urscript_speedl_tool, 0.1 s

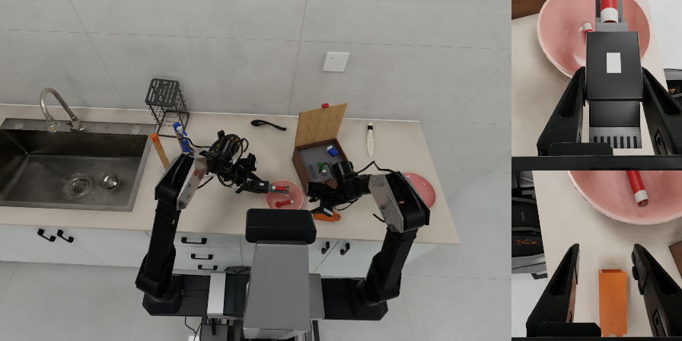R 219 954 447, -58 81 8, 16 2 99, 41. L 23 914 505, 83 53 -17, -12 -11 -99, 37. Camera 1051, 1 85 53, 100 -2 0

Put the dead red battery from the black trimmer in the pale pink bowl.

speedl(in_tool([0.145, -0.021, -0.001, -0.16, -0.17, 0.11]), a=5) # right
rq_move(167) # right
speedl(in_tool([-0.008, 0.015, -0.014, -0.03, -0.10, 0.50]), a=5) # left
rq_move(255) # left
